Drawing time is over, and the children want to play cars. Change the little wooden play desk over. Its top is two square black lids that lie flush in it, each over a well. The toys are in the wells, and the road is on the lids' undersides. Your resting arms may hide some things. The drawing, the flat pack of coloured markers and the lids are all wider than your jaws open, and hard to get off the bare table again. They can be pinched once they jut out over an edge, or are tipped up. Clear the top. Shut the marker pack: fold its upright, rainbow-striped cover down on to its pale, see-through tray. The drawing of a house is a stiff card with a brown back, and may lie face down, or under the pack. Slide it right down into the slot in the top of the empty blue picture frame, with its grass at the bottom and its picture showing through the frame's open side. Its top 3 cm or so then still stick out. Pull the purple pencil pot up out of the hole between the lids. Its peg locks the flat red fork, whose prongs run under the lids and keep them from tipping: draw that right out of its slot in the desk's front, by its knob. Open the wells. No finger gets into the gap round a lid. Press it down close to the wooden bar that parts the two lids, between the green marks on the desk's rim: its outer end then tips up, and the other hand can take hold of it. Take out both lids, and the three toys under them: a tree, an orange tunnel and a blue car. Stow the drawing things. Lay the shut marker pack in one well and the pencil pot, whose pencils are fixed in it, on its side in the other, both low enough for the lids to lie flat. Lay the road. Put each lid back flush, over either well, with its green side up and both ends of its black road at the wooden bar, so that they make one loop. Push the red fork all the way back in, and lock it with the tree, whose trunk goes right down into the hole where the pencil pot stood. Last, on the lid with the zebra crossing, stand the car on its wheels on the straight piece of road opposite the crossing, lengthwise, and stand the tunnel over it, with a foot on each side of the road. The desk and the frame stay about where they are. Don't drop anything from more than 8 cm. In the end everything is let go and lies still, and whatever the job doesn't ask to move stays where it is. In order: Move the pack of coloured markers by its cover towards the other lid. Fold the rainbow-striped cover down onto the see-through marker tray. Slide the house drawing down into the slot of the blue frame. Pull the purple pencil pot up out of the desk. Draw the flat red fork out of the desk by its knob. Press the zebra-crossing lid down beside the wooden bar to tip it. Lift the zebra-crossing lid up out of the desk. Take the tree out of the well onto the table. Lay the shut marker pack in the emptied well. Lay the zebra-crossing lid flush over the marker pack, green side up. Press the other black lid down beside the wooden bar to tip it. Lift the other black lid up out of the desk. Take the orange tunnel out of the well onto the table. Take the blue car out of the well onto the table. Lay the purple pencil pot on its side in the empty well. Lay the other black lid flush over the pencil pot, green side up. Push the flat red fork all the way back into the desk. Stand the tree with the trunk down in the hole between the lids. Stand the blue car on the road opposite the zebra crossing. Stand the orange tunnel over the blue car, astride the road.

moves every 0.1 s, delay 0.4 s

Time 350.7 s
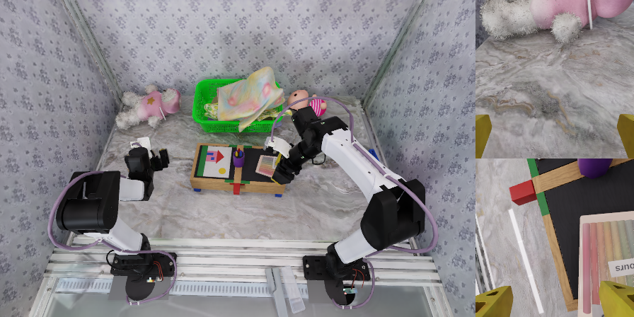C556 R522680351447585505531514594059 L410701390479547586597502523093

R481523508508531495500 L527457530493506495460
R479520515511537498500 L534461529490507494476
R478513518513541504500 L543477529483508492494
R476506520515543509500 L549491527478508492500
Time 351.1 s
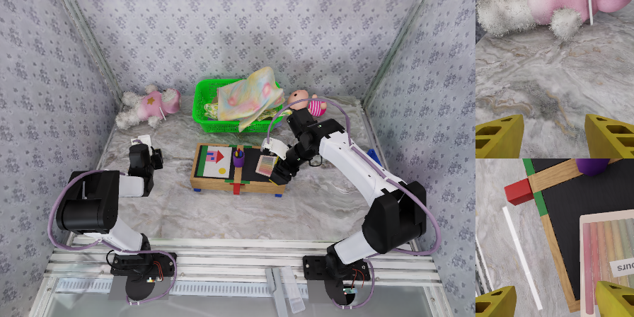C556 R520682350453588509537510592054 L411700393479551583597503523035

R475499519516544517500 L555504523474508492500
R474494518516544522500 L557511516471508492500
R475488515515544529500 L556510506470507493500
R474482513514544534500 L556506500471506494500
